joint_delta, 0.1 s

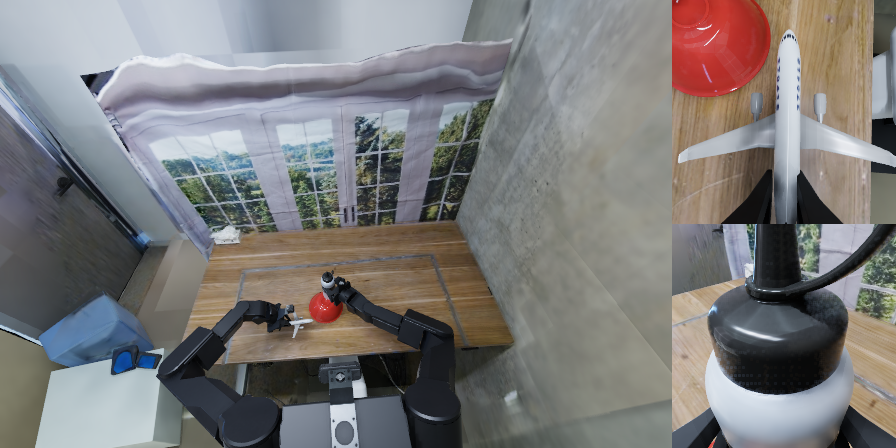R joints -46 24 73 -85 -52 -14 6, 545 18 176, 72 66 -20, 68 -73 2, 53. L joints 52 -50 -69 83 52 -53 -38, 412 199 117, 3 -54 -84, -100 -6 0, 15. Camera -65 0 1227, 68 -3 -74, -8 -100 -3

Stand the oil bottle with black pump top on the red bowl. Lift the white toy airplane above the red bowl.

R509493506489503495500485 L513509501483497477503485
